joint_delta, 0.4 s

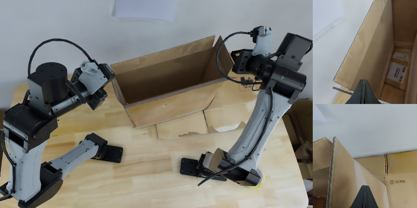R joints -18 81 108 -74 -40 -12, 327 -222 402, 69 45 -56, 32 -89 -31, 0. L joints -21 50 97 -75 11 23, 163 137 437, 75 -48 -46, -63 -73 -26, 0. Camera -99 -40 970, 36 6 -93, 16 -99 0

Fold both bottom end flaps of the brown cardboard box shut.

R518480470518535515500 L290355299568208381500
